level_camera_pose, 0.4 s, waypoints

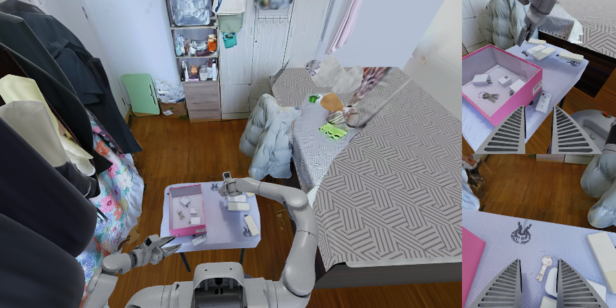R -20 1196 784, -15 86 49, 96 1 27, 60. L -261 1119 426, 54 64 54, 71 0 -70, 45. Camera 1281, 1 73 68, 100 -1 0
R495799446485586549596501527060 L435780356554564554571500430045

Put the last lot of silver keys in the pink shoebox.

R501808448488586549597500523062 L435780356554564554571500429046
